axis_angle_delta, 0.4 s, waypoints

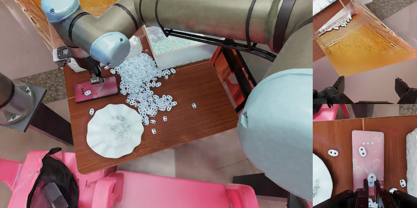R 164 243 74, 1 0 -100, 88 47 0, 12. L 373 563 461, 46 1 -89, -2 100 1, 88. Camera -120 -36 700, 36 9 -93, 27 -96 1

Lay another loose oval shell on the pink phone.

right position: -0.4 1.9 -4.0; rotation: -0.52 0.85 -0.02 0.2; gripper: 0.0
